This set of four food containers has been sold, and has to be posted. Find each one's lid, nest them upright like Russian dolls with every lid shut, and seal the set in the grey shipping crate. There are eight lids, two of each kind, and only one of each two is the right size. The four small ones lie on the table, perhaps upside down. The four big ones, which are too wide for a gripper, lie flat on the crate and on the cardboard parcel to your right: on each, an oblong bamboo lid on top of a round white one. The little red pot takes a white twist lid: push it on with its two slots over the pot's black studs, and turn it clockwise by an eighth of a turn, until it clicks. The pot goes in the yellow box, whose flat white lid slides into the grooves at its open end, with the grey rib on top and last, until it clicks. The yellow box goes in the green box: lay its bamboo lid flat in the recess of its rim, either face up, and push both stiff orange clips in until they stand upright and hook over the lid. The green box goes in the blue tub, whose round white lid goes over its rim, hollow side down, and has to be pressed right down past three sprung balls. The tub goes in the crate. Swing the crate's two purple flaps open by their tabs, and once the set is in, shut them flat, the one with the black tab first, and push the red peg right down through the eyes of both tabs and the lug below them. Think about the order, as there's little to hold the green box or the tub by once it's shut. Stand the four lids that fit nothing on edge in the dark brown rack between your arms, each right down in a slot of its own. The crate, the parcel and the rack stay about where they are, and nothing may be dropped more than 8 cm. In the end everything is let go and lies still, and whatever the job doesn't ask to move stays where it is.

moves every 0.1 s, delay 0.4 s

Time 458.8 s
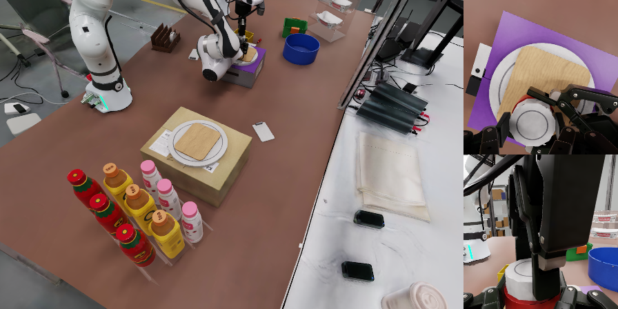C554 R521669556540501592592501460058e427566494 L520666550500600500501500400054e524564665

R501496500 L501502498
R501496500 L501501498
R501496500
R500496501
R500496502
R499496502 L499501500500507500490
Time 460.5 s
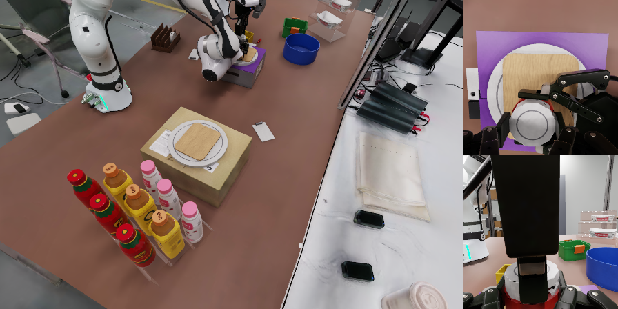C554 R522669556541501591591500459058e428566494 L521666550502600500463501407054e526565665

R499497501 L499501502500528502490
R499497501 L500501501500526502490
R499498501 L500501501500522502490
R498498501 L498501502501521503490
R497499501 L498501503501517503490
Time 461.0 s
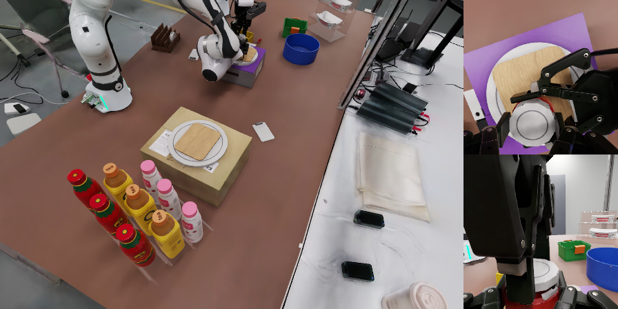C554 R522669556541501591591500459058e428566494 L521666550502600500435502424054e528566665

R497499501 L498502503501514502490e504501501
R497500500 L499502503500511502490e503501502
R498500500 L499502503500510502490
R498500500 L499503503500509502490
R498501500 L499503503500508502490
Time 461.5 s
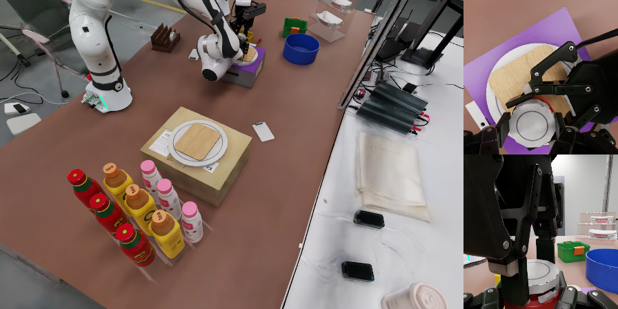C554 R522668556541500591591500459058e427566494 L521666549502600500424501435054e529567665

R498501500 L499503503500508502490
R498501500 L499503503500508502490
R498501500 L499503503500508502490
R498501500 L499503503500508502490
R498501500 L499503503500508502490
